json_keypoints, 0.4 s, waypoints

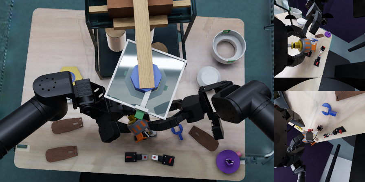R 298 20 118, -23 89 -40, -58 20 79, 97. L 287 54 93, -10 -64 -77, -48 70 -52, 72. Camera 167 53 1206, 20 1 -98, 6 -100 0
{"right": {"points": [326.3, -87.1, 165.3, 331.8, 7.8, 71.6, 264.7, 31.3, 164.1]}, "left": {"points": [299.1, 130.0, 185.0, 264.6, 86.2, 69.2, 309.0, 21.3, 117.1]}}

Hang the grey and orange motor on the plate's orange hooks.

{"right": {"points": [314.4, -50.1, 145.0, 320.6, 46.2, 52.5, 252.7, 68.4, 145.7]}, "left": {"points": [298.1, 128.9, 185.6, 267.1, 79.9, 73.6, 304.3, 25.1, 114.1]}}
